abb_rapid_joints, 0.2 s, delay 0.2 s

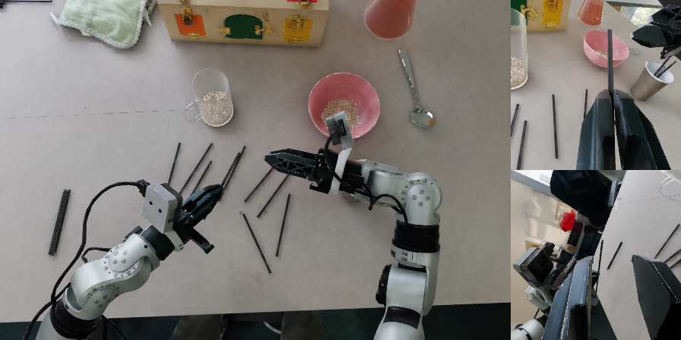R joints -56 -29 -3 26 100 80 2, 337 -15 195, 25 96 -11, 35 -20 -92, 27. L joints -17 52 4 -40 -91 46 16, 287 74 172, 71 -66 -25, -57 -75 33, 3. Camera 158 2 860, 23 2 -97, 4 -100 -1
T_ROB_R: MoveAbsJ [-56.4,-29.3,-3.1,25.7,99.8,79.9,1.9], vmax, fine, tool0;
T_ROB_R: g_MoveTo 26.7;
T_ROB_L: MoveAbsJ [-17.1,52.0,3.6,-40.2,-91.0,45.6,15.6], vmax, fine, tool0;
T_ROB_L: g_MoveTo 2.7;

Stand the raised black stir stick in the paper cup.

T_ROB_R: MoveAbsJ [-57.1,-28.6,-3.1,25.9,101.6,80.2,0.6], vmax, fine, tool0;
T_ROB_R: g_MoveTo 27.8;
T_ROB_L: MoveAbsJ [-17.5,51.3,3.5,-40.5,-92.1,45.2,16.0], vmax, fine, tool0;
T_ROB_L: g_MoveTo 0.0;
